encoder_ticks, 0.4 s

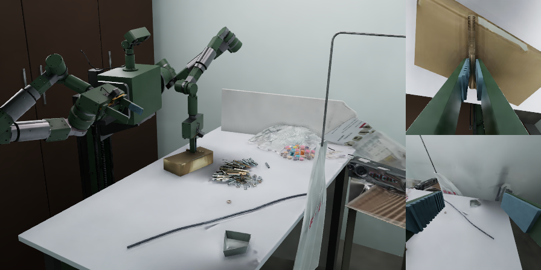R joints 146 20 -67 -137 110 83 53, 265 -479 403, 93 -1 -37, -2 -100 -1, 86. L joints -38 95 24 -123 -114 50 -111, 260 72 73, 1 0 -100, -1 -100 0, 10. Camera 944 -1676 829, -32 88 -34, 94 34 0
3714,2279,1285,488,3304,2989,2646,86,1612,3127,2321,647,750,2612,790,10

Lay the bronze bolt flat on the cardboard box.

3714,2279,1285,488,3304,2989,2646,86,1619,3136,2331,646,762,2607,781,23
